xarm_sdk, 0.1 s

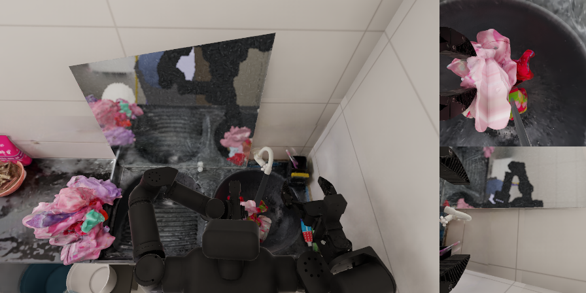R 268 -232 481, 95 12 -28, 13 -99 1, 105. L 305 -72 -11, 21 -15 -96, -3 -99 15, 45. Camera -102 47 1264, 53 -2 -85, -1 -100 2
right.set_servo_cartesian([267.9, -231.9, 481.3, 178.0, -73.6, 9.3])
right.set_gripper_position(850)
left.set_servo_cartesian([304.9, -71.7, -11.0, 171.1, -12.5, 0.2])
left.set_gripper_position(360)

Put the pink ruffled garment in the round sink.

left.set_servo_cartesian([298.0, -79.3, -45.3, 171.1, -12.5, 0.2])
left.set_gripper_position(15)
